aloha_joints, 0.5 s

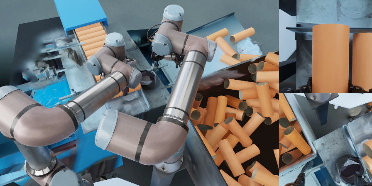R joints 46 -114 112 -87 -90 -15, 320 -354 479, 0 0 -100, 47 88 0, 87. L joints 33 -82 102 -104 -98 34, 352 -138 354, -17 0 -98, 98 0 -17, 57. Camera -317 56 1390, 50 -21 -84, -39 -92 0
[0.573, -1.432, 1.783, -1.824, -1.708, 0.594, 0.65, 0.804, -1.991, 1.947, -1.519, -1.573, -0.266, 0.99]

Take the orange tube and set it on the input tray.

[0.570, -1.367, 1.901, -2.010, -1.709, 0.583, 0.19, 0.804, -1.991, 1.947, -1.519, -1.573, -0.266, 1.00]
